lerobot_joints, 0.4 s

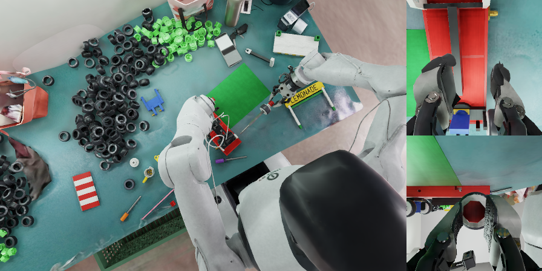R joints 0 -36 -44 -75 107 40 40, 325 -243 67, -18 69 -71, -97 -25 0, 23. L joints -24 -99 70 -78 72 -24 41, 329 64 113, -36 -9 -93, -23 97 0, 36. Camera 296 130 1265, 4 -2 -100, -48 -88 0
{"right_j1.pos": -0.4, "right_j2.pos": -35.8, "right_j3.pos": -44.2, "right_j4.pos": -74.8, "right_j5.pos": 106.5, "right_j6.pos": 40.0, "right_j7.pos": 39.9, "right_grip.pos": 19, "left_j1.pos": -24.0, "left_j2.pos": -98.6, "left_j3.pos": 69.5, "left_j4.pos": -77.7, "left_j5.pos": 72.0, "left_j6.pos": -23.8, "left_j7.pos": 41.1, "left_grip.pos": 30}

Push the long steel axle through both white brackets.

{"right_j1.pos": 0.9, "right_j2.pos": -36.6, "right_j3.pos": -46.6, "right_j4.pos": -74.8, "right_j5.pos": 107.8, "right_j6.pos": 38.9, "right_j7.pos": 40.3, "right_grip.pos": 0, "left_j1.pos": -20.1, "left_j2.pos": -98.3, "left_j3.pos": 65.9, "left_j4.pos": -73.7, "left_j5.pos": 74.1, "left_j6.pos": -27.6, "left_j7.pos": 41.5, "left_grip.pos": 29}
